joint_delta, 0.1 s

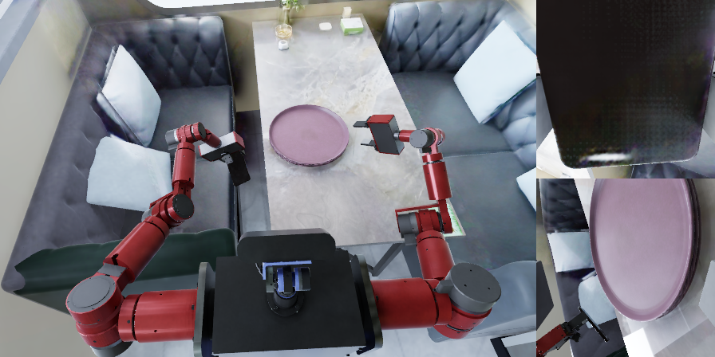R joints 164 -78 70 51 59 -73 -128, 656 -352 452, 59 61 -54, -31 -45 -84, 78. L joints -156 -108 -124 32 20 -73 -7, 645 155 372, 34 -28 -89, -12 93 -34, 76. Camera -151 31 1366, 56 -1 -83, -5 -100 -2

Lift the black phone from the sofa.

R500500500500500500500501 L498459491572484457403459
